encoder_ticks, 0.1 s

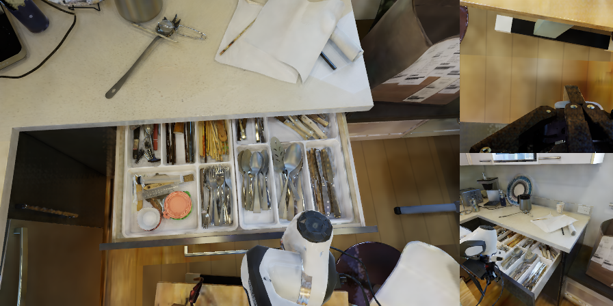R joints -4 -14 -15 -172 -14 146 -16, 233 -85 -77, -25 -2 -97, -16 99 2, 0. Camera 275 83 858, 28 2 -96, 7 -100 0
2000,1894,1881,93,1887,3706,1870,0

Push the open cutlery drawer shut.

1990,1912,1888,102,1869,3711,1901,0
